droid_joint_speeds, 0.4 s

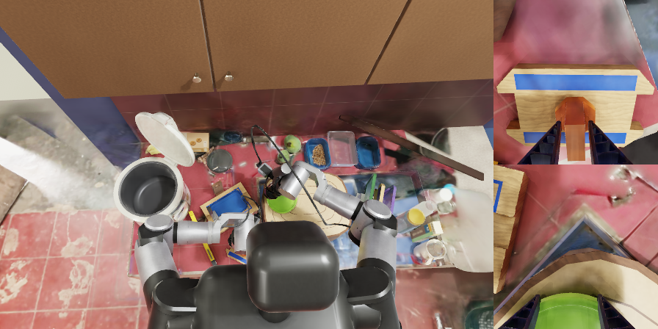R joints -55 -34 56 -82 -52 65 -78, 443 -68 77, 27 26 -93, 68 -73 0, 50. L joints -54 33 -80 -109 49 83 27, 206 59 39, 0 0 -100, -47 -88 0, 26. Camera 8 49 1307, 41 -2 -91, -5 -100 -1

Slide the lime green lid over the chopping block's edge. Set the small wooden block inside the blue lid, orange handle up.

[0.24, -0.31, -0.01, -0.47, 0.07, 0.00, 0.12, 0.52, -0.03, 0.03, 0.04, -0.11, 0.05, 0.08, -0.06, 1.00]
